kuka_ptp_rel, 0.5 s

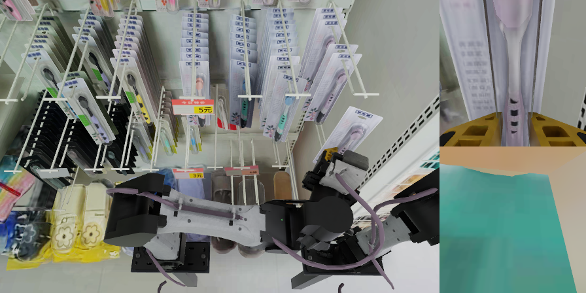R joints -65 91 94 -60 -47 -47, 270 -508 789, 83 -1 -56, -3 -100 -2, 94. L joints -92 83 58 24 -66 1, 143 -148 817, 91 -42 0, -42 -91 -4, 18. Camera -151 80 1371, 49 2 -87, 1 -100 -2

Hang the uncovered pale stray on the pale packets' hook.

R: GRIP(94.0)
L: PTP_REL {A1 0.49, A2 4.42, A3 2.15, A4 2.07, A5 -3.66, A6 -0.23}
L: GRIP(0.0)
